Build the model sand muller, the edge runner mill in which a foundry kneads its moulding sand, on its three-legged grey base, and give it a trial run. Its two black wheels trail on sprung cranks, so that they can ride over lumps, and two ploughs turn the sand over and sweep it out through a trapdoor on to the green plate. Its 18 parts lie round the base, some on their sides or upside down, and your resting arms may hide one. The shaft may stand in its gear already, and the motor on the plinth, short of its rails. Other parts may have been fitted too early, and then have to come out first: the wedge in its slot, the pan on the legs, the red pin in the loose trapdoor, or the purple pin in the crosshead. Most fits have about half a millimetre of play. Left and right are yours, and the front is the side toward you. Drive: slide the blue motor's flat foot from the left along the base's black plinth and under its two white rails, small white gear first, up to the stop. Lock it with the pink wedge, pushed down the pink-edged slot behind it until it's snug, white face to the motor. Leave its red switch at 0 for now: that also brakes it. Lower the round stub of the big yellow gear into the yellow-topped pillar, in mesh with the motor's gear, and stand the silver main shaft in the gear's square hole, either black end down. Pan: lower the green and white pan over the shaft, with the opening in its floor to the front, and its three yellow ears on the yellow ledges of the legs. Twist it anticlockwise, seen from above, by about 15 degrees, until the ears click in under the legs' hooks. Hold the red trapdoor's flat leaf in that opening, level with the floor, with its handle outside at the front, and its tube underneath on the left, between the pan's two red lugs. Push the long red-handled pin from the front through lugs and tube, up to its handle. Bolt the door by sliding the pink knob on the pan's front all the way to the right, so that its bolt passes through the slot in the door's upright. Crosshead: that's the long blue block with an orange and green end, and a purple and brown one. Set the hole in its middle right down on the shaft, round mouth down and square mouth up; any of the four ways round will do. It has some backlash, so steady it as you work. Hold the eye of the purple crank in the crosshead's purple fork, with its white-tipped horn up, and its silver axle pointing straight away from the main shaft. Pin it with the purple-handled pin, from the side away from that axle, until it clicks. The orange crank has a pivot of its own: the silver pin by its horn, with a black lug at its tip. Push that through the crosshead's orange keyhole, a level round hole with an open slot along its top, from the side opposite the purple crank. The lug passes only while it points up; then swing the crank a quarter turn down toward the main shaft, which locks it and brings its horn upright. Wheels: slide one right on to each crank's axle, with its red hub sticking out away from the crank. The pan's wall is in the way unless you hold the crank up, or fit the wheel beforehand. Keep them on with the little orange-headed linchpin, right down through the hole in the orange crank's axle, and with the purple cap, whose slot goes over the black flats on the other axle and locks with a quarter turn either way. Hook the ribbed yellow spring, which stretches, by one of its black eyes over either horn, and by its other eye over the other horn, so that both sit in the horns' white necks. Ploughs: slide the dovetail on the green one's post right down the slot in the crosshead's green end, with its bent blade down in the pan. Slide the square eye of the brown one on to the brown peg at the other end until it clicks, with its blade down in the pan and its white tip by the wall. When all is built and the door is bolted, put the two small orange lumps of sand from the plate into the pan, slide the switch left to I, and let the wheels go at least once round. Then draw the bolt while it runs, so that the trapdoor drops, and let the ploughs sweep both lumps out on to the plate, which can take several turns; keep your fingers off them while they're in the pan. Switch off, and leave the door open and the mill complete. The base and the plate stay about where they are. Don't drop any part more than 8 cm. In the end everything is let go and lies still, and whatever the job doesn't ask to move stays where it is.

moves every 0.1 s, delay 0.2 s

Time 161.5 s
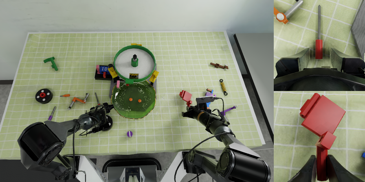C566 R578706317489581558599504514014 L457714318482588544593500538040

L500501500499500500460
L500501500499500500460
L501501500499501500476
L501500499500501500488
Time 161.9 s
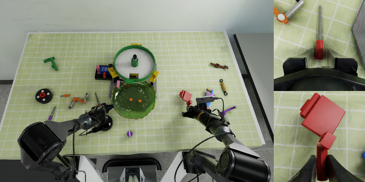C566 R578706317489581558599504514014 L457714318482588544592500538019

L501500500500500500488
L501500500500500500488
L500500500
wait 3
R491485516505500496490 L500485500
R483471533511499493490 L500470500
R477465535512500493490 L500472501
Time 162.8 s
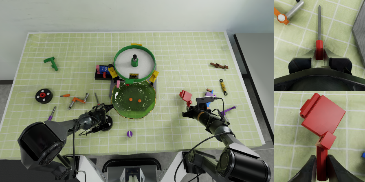C566 R578705318489581558599503514014 L457714318482588544593500538013

R476467528510500496490 L499479502
R475470521509501498490 L498488502
R482480513506500498490 L498491502
R479480508505501500490 L499491502
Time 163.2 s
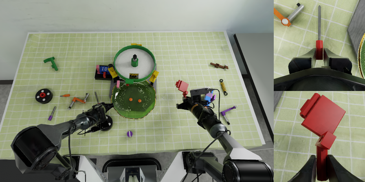C566 R570695328493573568599495515014 L457709317482589543593501537013

R473479506505500502490 L499491503
R468474506506500502490 L499493502
R478481505504500502490 L500495501
R477482500503500503490 L500498501
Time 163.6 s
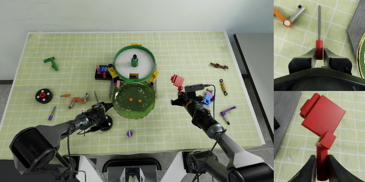C566 R561688331492569572598494516014 L457707318482588544593500537013

R473482496502500504490
R466478493501499504490
R475484495501499503490
R475486491499499503490
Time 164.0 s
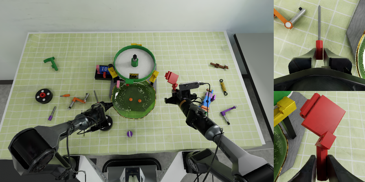C566 R552681331489566575599497517014 L457706318482588544593500538013

R472486486498498503490
R465483482498497505490
R475488486498498503490
R476491483497497503490
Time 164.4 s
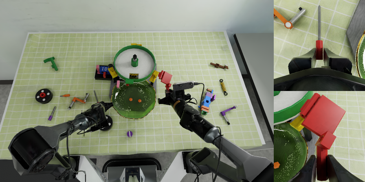C566 R543676328485565574598502519014 L457706318482588544593500538013

R473491479495496503490
R468490474494495504490
R477492480496496502490
R478495478495495501490
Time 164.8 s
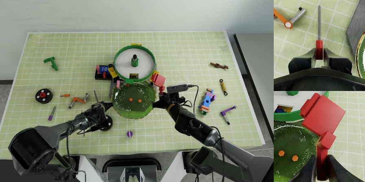C566 R534672321480568571597506521014 L457706318482588544593500538013

R476496473494494500490
R472496468492493500490
R479497476494494499490
R479502476494493496490
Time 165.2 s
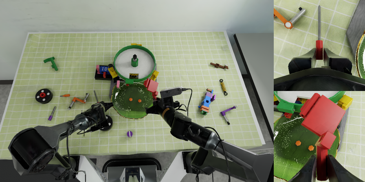C566 R526670313475571565596510526014 L457706318482588544593500538013

R476507474493491493490
R473510472492490491490
R476521488495491486490
R481531504497491482490
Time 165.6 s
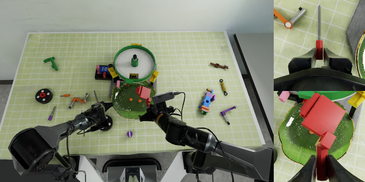C566 R518669304472576558594509533014 L457706318482588544593500538014

R487529509499493485490
R493528518501494486490
R495527526502495487490
R495525528502495488490
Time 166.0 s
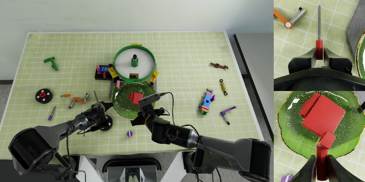C566 R513678303481583553591496540014 L457706318482588544593500538014

R495524531502494489490
R496524534502494490490
R496518526501495493490
R496513527501496495490
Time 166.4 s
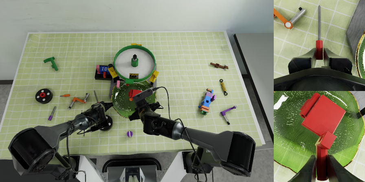C566 R512686312490584554589483543014 L457706318482588544593500538014

R496510530500496496490
R497508524500497497490
R497505522500497497490
R497504520
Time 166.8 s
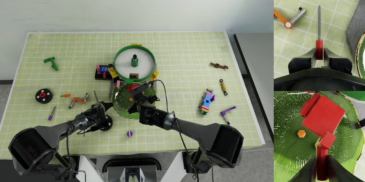C566 R511690322493584554587478545014 L457706318482588544593500538014

R496503521
R497503515
R496503512
R497503511
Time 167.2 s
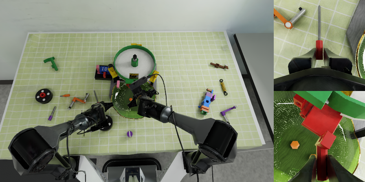C566 R511690329495584554586476545014 L457706318482588544593500538014

R497503511
R497503510
R496503509
R496503509
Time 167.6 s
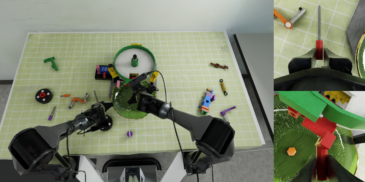C566 R511690332495584554586476546014 L457706318482588544593500538014

R497502508
R497503505
R497503503
R497504501
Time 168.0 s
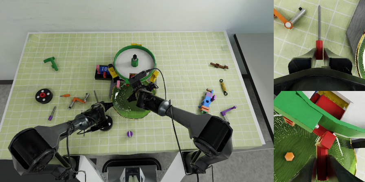C566 R510690335495584554586476546014 L457706318482588544593500538014

R497504501
R497503501
R497503501
R498503500
R499502500
hold
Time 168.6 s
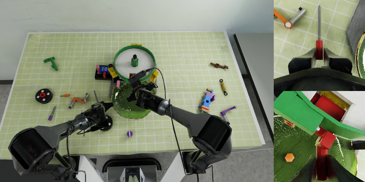C566 R510690335494584554585476546014 L457706318482588544593500538014

hold
hold
R500501498503499500490
R500501496506498500490
R500500495507498500490
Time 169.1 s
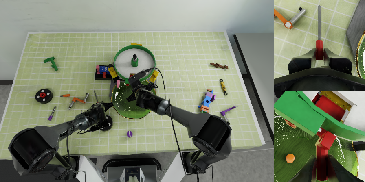C566 R510690335494584554585476547014 L457706318482588544593500538014

R500497495507498500490
R499492497505499500490
R499491498
R500492499
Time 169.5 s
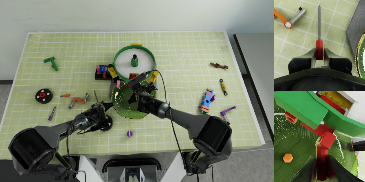C566 R510692335493581558584473547014 L457706318482588544593500538014

R501492500
R501492502
R501493502
R501493503
R502493504
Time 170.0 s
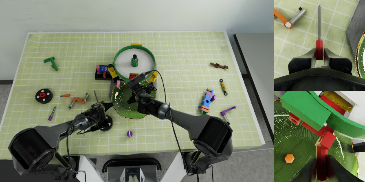C566 R509691335493580559584473548014 L457706318482588544593500538014

R502493504
R502494504500501501490
R502493502498501501490
R502493501497501501490
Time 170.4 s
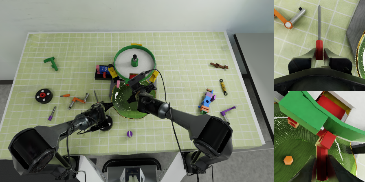C566 R509690336492580560584473547014 L457706318482588544593500538014

R501492500496500500490
R501492499496500500490
R501492499496500500490
R502492499496501500490
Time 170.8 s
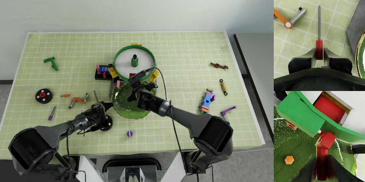C566 R509689336492582556584475548014 L457706318482588544593500538014

R502493499
R502494499
R501495500
R502496500
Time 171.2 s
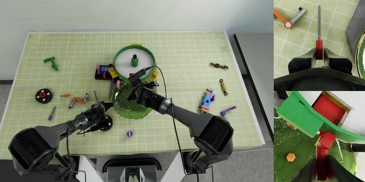C566 R509688336492585552584477549014 L457706318482588544593500538014

R502496500
R502496500
R502496500
R501496500
R501497500
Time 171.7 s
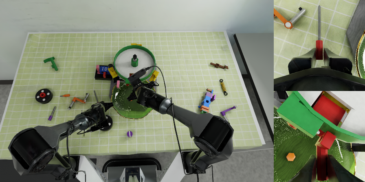C566 R510688335492585552584477549014 L457706318482588544593500538014

R500498500
hold
hold
hold
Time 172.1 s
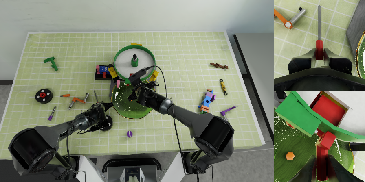C566 R510687335493585552584477549014 L457706318482588544593500538014

hold
R499497500
R498495500
R498493499
R498492499
R498494499
R499497499
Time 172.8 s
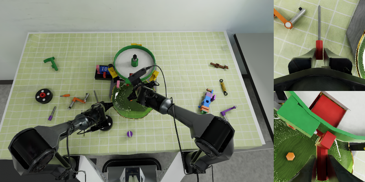C566 R510686335493585553584477549014 L457706318482588544593500538014

R499498500
hold
hold
hold
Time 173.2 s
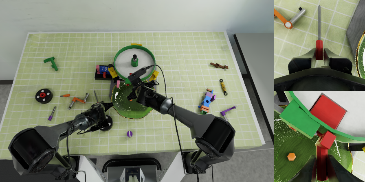C566 R509685335493585553585477548014 L457706318482588544593500538014

hold
L508477500504499495490
L517455501507497491490
L520450503510498485490
L519456502511500483490
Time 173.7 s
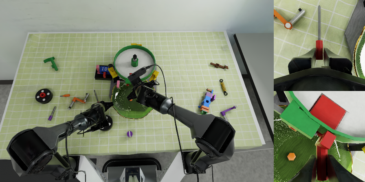C566 R509685335493585553584477548014 L458703319484587546592496538014

L516475501510504481490
L516487501510508480490
L516499497508510479490
L516503494507512479490
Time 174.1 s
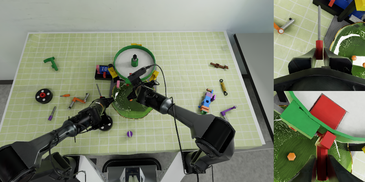C566 R509685335493585553584477549014 L465690320501582557590475535014

L518505488505513480490
L520505483504515480490
L520503480504513481490
L515500483500510485490
